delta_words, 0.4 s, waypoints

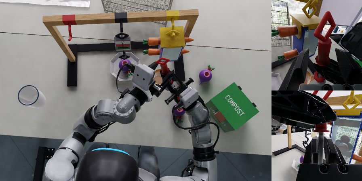R 86 719 239, -62 -24 75, 78 -8 62, 8. L 82 686 239, 65 16 74, 76 -26 -60, 46. Camera 927, 0 97 25, 100 0 0

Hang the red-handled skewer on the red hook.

R right 0 tipaway 0 close 8 L right 6 up 1 away 5 ccw 1 close 1
